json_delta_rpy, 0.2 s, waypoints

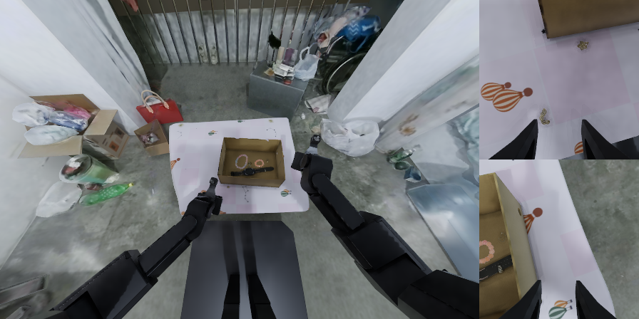R 494 -237 182, 51 -16 -85, -31 -95 -1, 29. L 365 138 62, 41 -12 -90, -26 -97 1, 38. Base. Camera 218 25 688, 50 0 -87, 1 -100 0

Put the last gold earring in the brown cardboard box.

{"right": {"position": {"x": 0.2, "y": -0.1, "z": 0.1}, "grip": 0.30}, "left": {"position": {"x": -5.5, "y": 5.5, "z": -11.3}, "rotation": {"roll": 0.2, "pitch": 0.6, "yaw": 0.0}}}
